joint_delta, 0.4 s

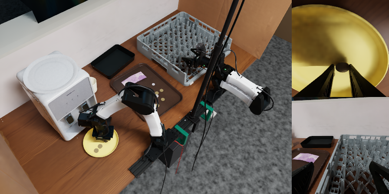R joints -1 1 1 -5 -8 1, 242 -233 188, 99 11 -8, 11 -99 -2, 93. L joints 37 104 58 -46 1 85, 230 432 26, -1 0 -100, -74 -67 0, 25. Camera -302 672 1134, 42 -42 -80, -70 -71 1

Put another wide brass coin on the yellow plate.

L506517501506500512515
